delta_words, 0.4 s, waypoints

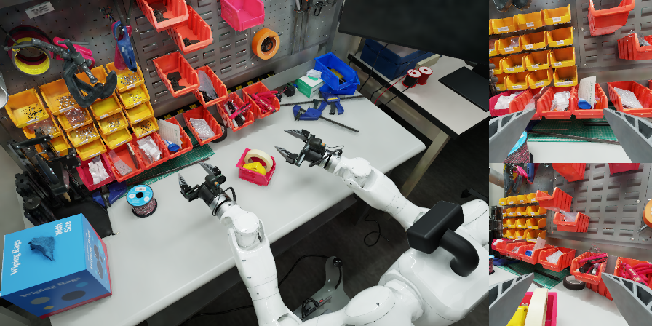R 157 948 841, -88 -9 46, 47 -8 88, 81. L -171 927 682, -62 1 78, 78 11 62, 81. Camera 1125, 1 79 61, 100 -1 0

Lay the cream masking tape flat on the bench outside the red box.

R left 2 down 7 near 14 tipnear 8 ccw 1 tipright 14 L left 2 up 5 near 3 tipnear 11 ccw 3 tipright 12
